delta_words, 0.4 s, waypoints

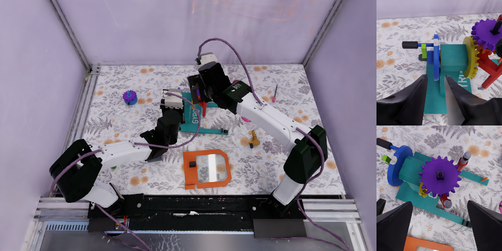R 50 714 574, -24 59 77, 95 0 30, 75. L -58 757 547, 8 13 99, 100 0 -8, 22. Camera 965, -1 86 51, 100 1 0

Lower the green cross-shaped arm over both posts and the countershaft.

R right 6 up 25 away 9 tipaway 3 ccw 1 tipleft 2 close 1 L left 21 down 8 away 6 tipnear 2 ccw 2 tipleft 1 open 1
